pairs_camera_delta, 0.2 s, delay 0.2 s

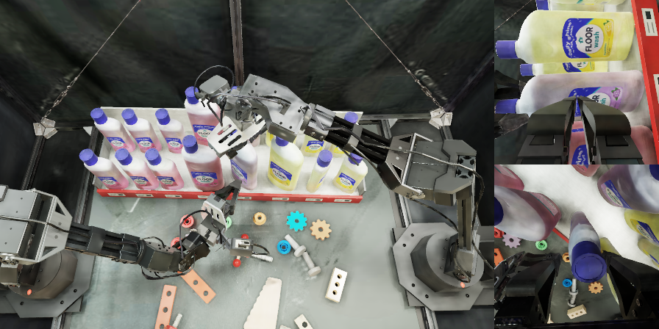R -15 -40 762, -9 32 94, 74 -61 28, 53. L -22 46 800, 57 -67 47, -6 54 84, 0. Camera 875, -2 -44 -90

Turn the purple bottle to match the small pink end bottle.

R: position x=+3 y=+4 z=+8 rotation rx=+0.0 ry=-0.2 rz=+0.7 grip=+1 | L: position x=+9 y=-1 z=+0 rotation rx=+0.0 ry=-0.3 rz=+0.2
